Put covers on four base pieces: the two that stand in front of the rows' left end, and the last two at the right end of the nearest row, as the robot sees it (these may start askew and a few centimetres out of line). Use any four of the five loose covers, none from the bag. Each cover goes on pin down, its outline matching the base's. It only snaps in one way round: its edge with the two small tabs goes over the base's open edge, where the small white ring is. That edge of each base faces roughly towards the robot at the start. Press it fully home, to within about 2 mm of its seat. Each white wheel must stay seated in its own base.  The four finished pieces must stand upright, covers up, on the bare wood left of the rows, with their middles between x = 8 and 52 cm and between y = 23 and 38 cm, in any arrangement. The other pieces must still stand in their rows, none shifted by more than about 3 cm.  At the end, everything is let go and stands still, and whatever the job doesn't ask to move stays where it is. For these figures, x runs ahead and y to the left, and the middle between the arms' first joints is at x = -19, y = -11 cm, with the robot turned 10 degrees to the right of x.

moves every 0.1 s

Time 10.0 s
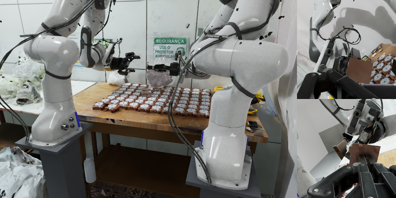C520 R499563546400493507503540591008e592481463 L487557544585489449470569435088e431472508

R504475482476522508492 L537484485
R504477485480518506492 L531487487
R503480490488512503492 L523489489
R503483494493507501492 L518490491500497502500
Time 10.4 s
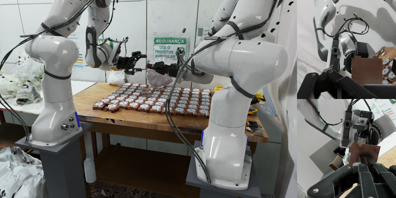C520 R500560542405488528516560578008e593474456 L496555540584488447470571436088e433471506

R502485497497503500492 L515491493500497502500
R502485501 L513491494500497502500
R502485502 L510492496500497502500
R502485503 L508492497499497502500
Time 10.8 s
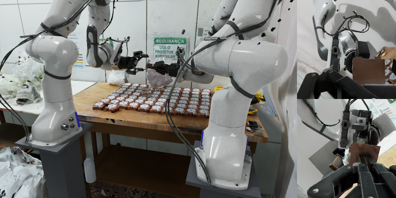C520 R500559541405489530517563576008e592472454 L499555538584488447470571436088e434469504

R501487502 L506493499499497501500
R501490500 L506493499500497501500
R500494499 L506494499
R500497499 L506494499
